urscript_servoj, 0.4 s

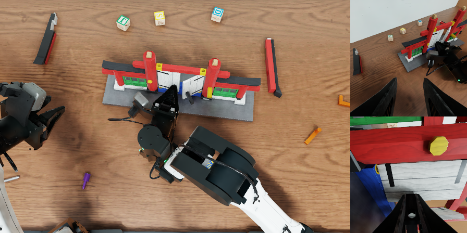R joints 56 141 63 78 72 -89, 394 33 70, 96 -30 0, 0 0 100, 16. L joints 36 70 52 -46 56 59, 288 294 220, 70 -51 -50, -59 -81 0, 41. Camera 31 37 885, 33 -1 -94, 1 -100 1
servoj([0.9718, 2.4541, 1.0940, 1.3563, 1.2615, -1.5482]) # right
rq_move(212) # right
servoj([0.6247, 1.2284, 0.9128, -0.7986, 0.9842, 1.0232]) # left
rq_move(143) # left

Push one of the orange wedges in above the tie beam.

servoj([0.9774, 2.4572, 1.0892, 1.3606, 1.2671, -1.5549]) # right
rq_move(168) # right
